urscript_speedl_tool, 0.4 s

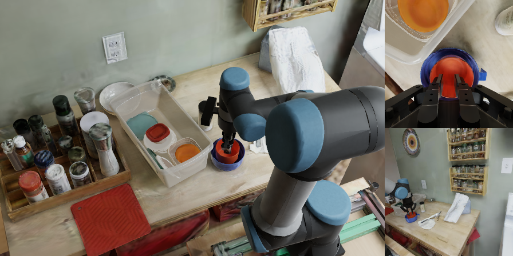R 110 1128 838, 0 100 -1, 26 1 97, 19. Camera 1201, 0 78 63, 100 0 0

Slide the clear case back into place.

speedl(in_tool([0.000, 0.000, -0.058, 0.00, 0.00, 0.00]), a=5)
rq_move(197)
